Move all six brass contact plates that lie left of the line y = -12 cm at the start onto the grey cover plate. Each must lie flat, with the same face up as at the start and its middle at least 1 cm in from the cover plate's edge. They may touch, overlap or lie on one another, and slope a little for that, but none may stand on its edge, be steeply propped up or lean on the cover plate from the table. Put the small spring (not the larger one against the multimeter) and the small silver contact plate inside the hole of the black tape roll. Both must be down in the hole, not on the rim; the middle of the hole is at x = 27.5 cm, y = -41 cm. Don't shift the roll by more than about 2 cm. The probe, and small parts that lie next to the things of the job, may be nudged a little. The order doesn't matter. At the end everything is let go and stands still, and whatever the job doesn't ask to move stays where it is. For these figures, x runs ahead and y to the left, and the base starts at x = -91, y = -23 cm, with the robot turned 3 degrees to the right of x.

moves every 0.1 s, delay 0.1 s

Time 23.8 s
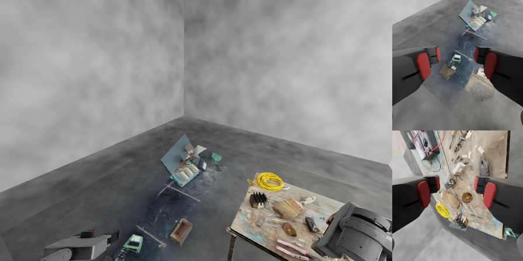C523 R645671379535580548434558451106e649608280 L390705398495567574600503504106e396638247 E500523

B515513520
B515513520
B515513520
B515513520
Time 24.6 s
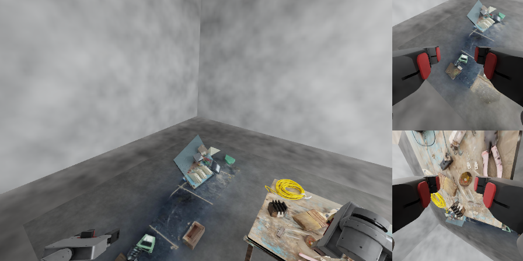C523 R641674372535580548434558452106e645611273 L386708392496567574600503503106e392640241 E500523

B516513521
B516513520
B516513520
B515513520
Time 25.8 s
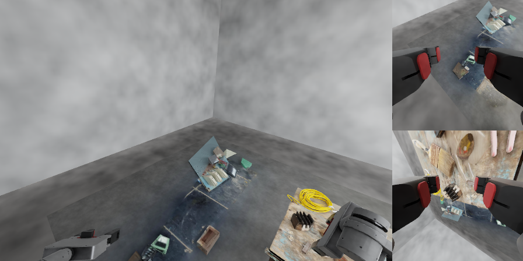C523 R647672374536580548434558452106e650609275 L392706395496567574600503503106e397638244 E500523

hold
R504502504500501500500
R507503509500503500500
R508503510500504500500
R508504511500504500500
R508504511500503500500
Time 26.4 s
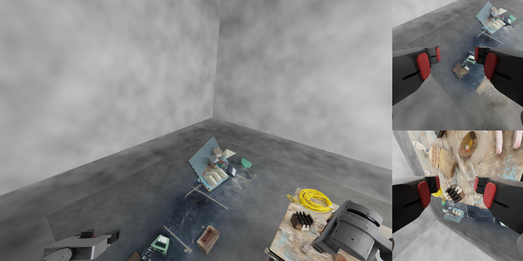C523 R650673377537580546432558455106e649609277 L392706395496567574600503503106e397638244 E500523

R508503511500503500500
R507503510500503500500
R506503510500503500500
R508504510500504500500
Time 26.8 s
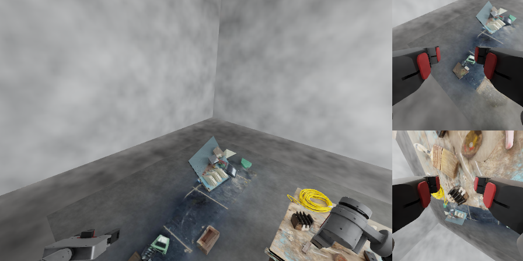C523 R654675382540580544430558459106e646608281 L392706395496567574600503503106e397638244 E500523

R508504510500504500500
R507504511500503500500
R508503511500503500500
R508504510500504501500
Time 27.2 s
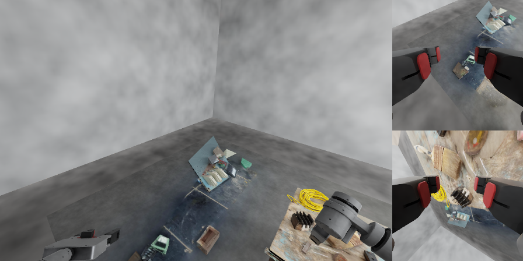C523 R658677387543580542428558462106e644607284 L392706395496567574600503503106e397638244 E500523

R507504510500503501500
R506503510500503500500
R506503509500503500500
R506503509500503500500
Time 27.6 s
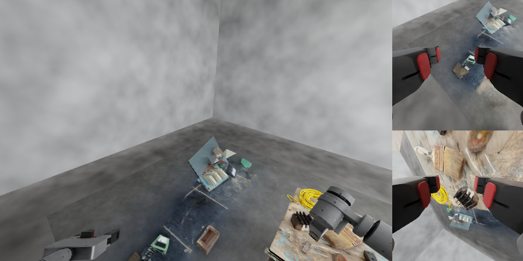C523 R660679390544581540426557466106e641606287 L392706395496567574600503503106e397638244 E500523

R506502508
R505502507500502500500
R504502506
R504501506500502500500
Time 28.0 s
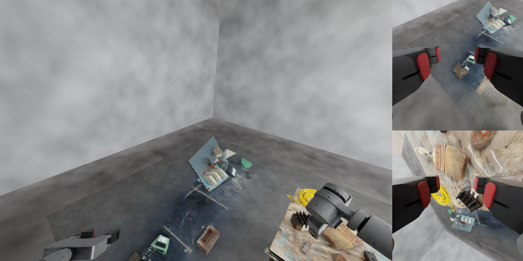C523 R663680394545581538424557468106e639604290 L392706395496567574600503503106e397638244 E500523

R504502505
R503501505500502500500
R502501504
R502501504
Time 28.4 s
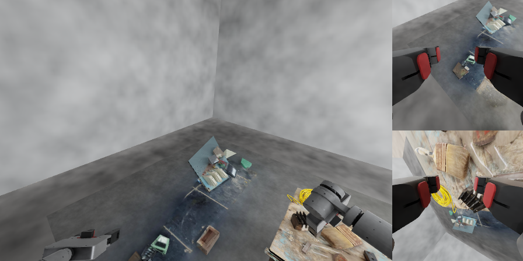C523 R665681396546581536424557470106e637603292 L392706395496567574600503503106e397638244 E500523

R502501503500501500500
R502501503
R501501503
R501500502500501500500
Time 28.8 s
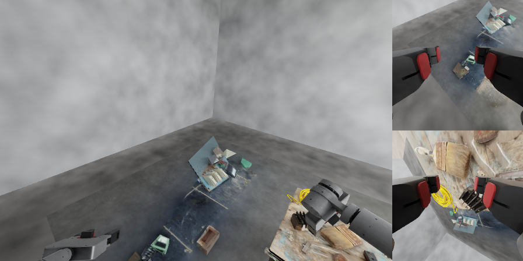C523 R666681397547581536423557471106e636603294 L392706395496567574600503503106e397638244 E500523

R502500502
R502501503
R502501503500501500500e493502502
R502501503e492502503
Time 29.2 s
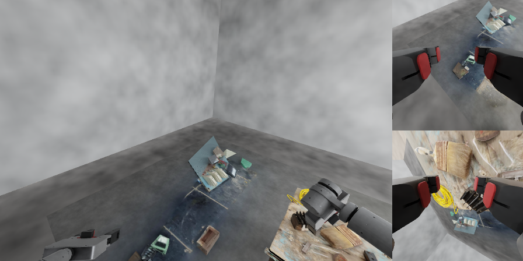C523 R666682398547581535423557472106e635602294 L392706395496567574600503503106e397638244 E500523

R501501503500501500500
R502501503
R502501503500501500500
R502501502
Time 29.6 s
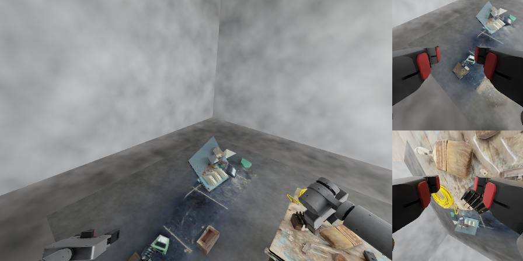C523 R667682399548581534422557473106e633603295 L392706395496567574600503503106e397638244 E500523

hold
hold
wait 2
R502505498
R503510497
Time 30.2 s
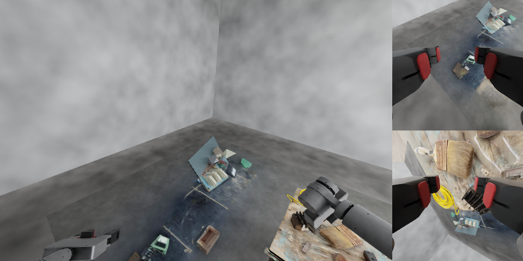C523 R667683400548581535423557473106e633603295 L392706395496567574600503503106e397638244 E500523

R504512496
R505513495
R504509496
R501505499
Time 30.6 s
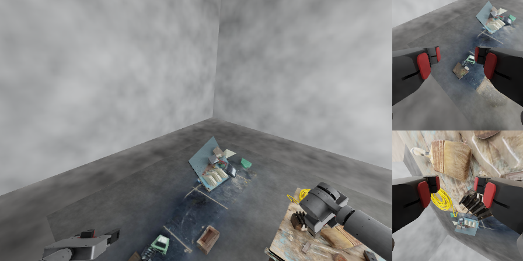C523 R669688397548581534422557473106e633604294 L392706395496567574600503503106e397638244 E500523

R500505500
R498505499
R496505498
R495503498500495500500
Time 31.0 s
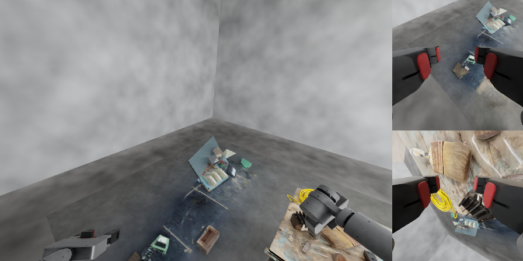C523 R669689398548581535423558474106e634605293 L392706395496567574600503503106e397638244 E500523

R495501499500489500500
R496501498500487500500
R498501497500487500500
R497501497500487500500
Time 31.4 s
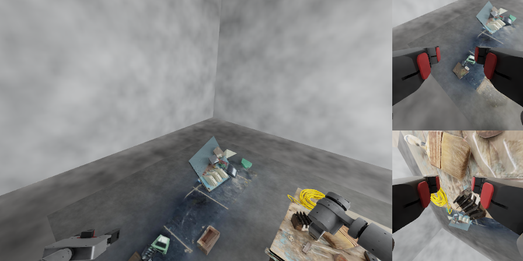C523 R666690398541580543429558460106e642608285 L392706395496567574600503503106e397638244 E500523

R497501497500487500500
R496501497500487500500
R496501497499486500500
R496501497499486500500
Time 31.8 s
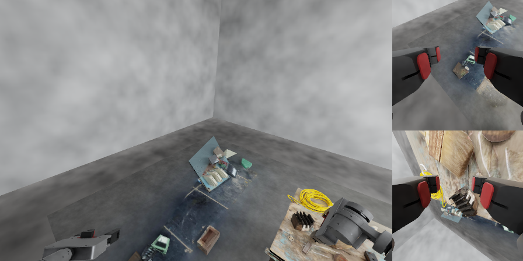C523 R664690397531580551439558446106e650608276 L392706395496567574600503503106e397638244 E500523

R496501496500487500500
R495501496500486500500
R495501496500486500500
R494501496500486501500
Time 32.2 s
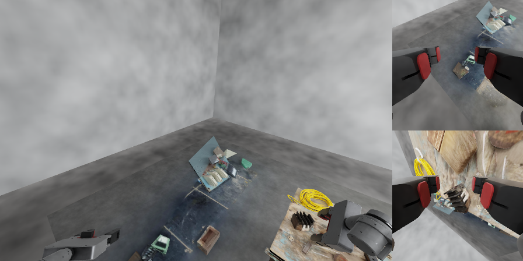C523 R662690396521580556450558436106e657606268 L392706395496567574600503503106e397638244 E500523

R494501495499486501500
R494501494500486500500
R493500495500486500500
R493501494500485500500
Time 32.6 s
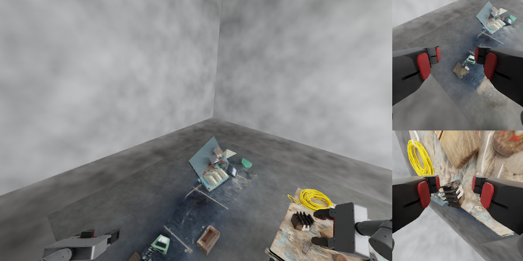C523 R659690395508580559465558426106e664601262 L392706395496567574600503503106e397638244 E500523

R492501494500485500500
R492500494499485500500
R492500494499485501500
R492500491500489501500
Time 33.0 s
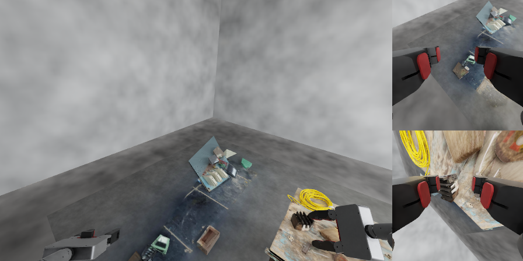C523 R654690392493581559486557419106e668597257 L392706395496567574600503503106e397638244 E500523

R492500489500494500500
R492501488500495500500
R493501489500495500500
R493501490500496500500
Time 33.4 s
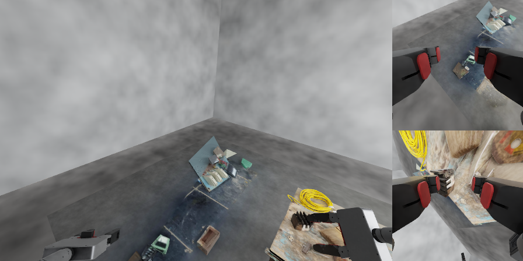C523 R652690388488580558493558419106e670594254 L392706395496567574600503503106e397638244 E500523

R495501492500497500500
R496501493
R496501493
R496501492
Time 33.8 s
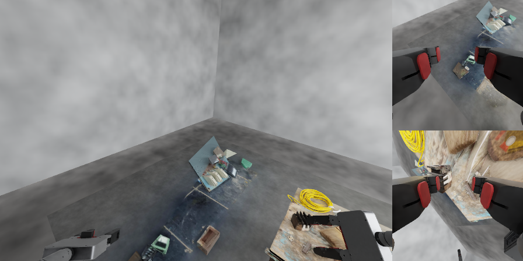C523 R650690385486580558496558419106e671593252 L392706395496567574600503503106e397638244 E500523

R496501493
R497501494
R497501495
R497501495
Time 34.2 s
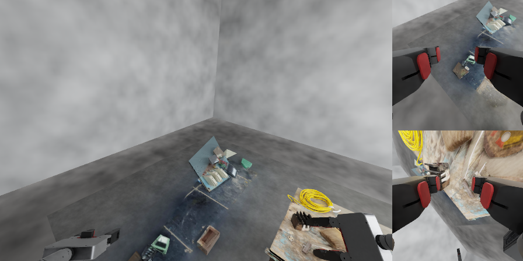C523 R648690383486580558496558419106e672593250 L392706395496567574600503503106e397638244 E500523

R497500495
R498500496
R499501496
R498501496
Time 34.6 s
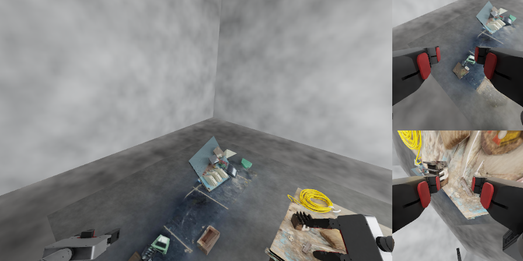C523 R647690381486580558496558419106e672592249 L392706395496567574600503503106e397638244 E500523

R498501498
R499501498
R498500496
R497500496
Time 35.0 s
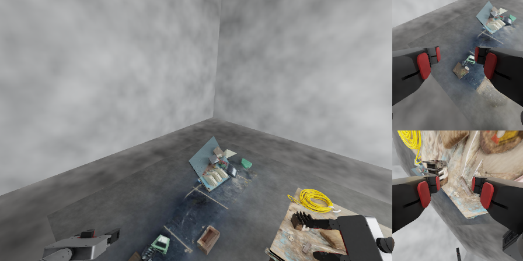C523 R646690380486580558496558419106e672592248 L392706395496567574600503503106e397638244 E500523

R498501496
R499501497
R498501497
R498501496
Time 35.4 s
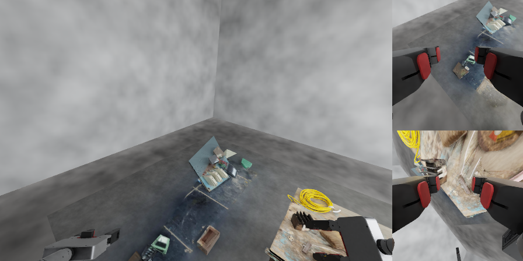C523 R645690379486580558496558419106e673592247 L392706395496567574600503503106e397638244 E500523

R499501497
hold
hold
hold
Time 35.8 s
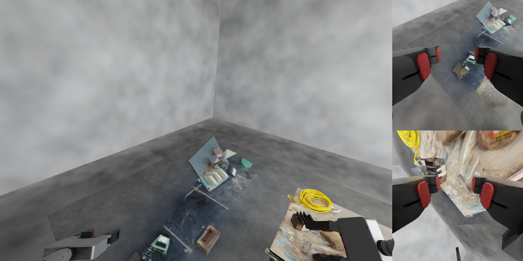C523 R645690379486580558496558419106e673592246 L392706395496567574600503503106e397638244 E500523

hold
R500497500
R500494500
R500493500
R501493501
R504496502500506500500
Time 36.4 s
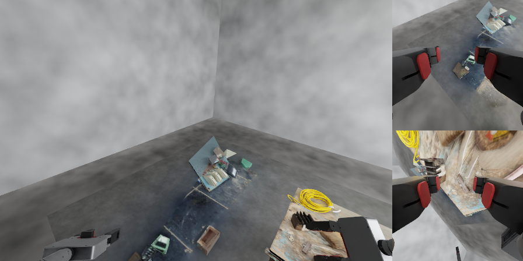C523 R645689377486581557495557418106e673591246 L392706395496567574600503503106e397638244 E500523

R506499502500512500500
R507499503500513500500
R507499502500513500500
R509499502500515499500
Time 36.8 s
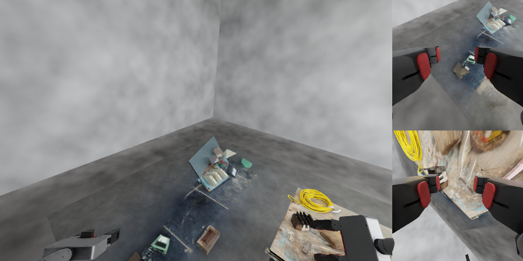C523 R648688378496581558481557420106e671594247 L392706395496567574600503503106e397638244 E500523

R509500503500517499500
R508499503501516500500
R507499502501514500500
R506499503500513500500
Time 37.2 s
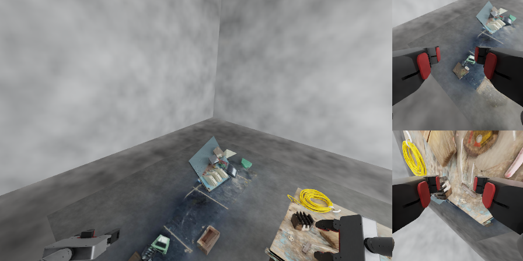C523 R652688379510581558462557427106e667601251 L392706395496567574600503503106e397638244 E500523

R506499503500513500500
R506499503500514500500
R507499503500514499500
R504499502500509499500
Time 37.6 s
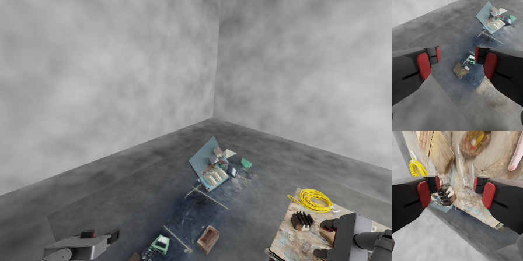C523 R654688379522581554448557436106e661607258 L392706395496567574600503503106e397638244 E500523

R502499502500505500500
R501501501
R500504501
R498505498
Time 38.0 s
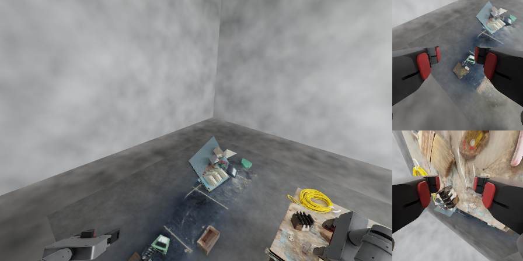C523 R655688380526581553443557440106e658609261 L392706395496567574600503503106e397638244 E500523

R496505496
R493502494
R490501492
R489501491
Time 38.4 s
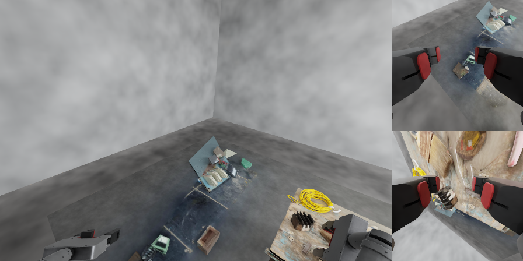C523 R653689378527580553444558441106e657610260 L392706395496567574600503503106e397638244 E500523

R489500491
R489500491
R489500491
R489500491
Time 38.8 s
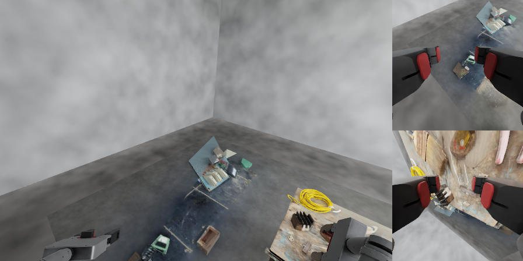C523 R649689375527580553444558441106e657611259 L392706395496567574600503503106e397638244 E500523

R489500491
R489500491
R490500492
R494500496
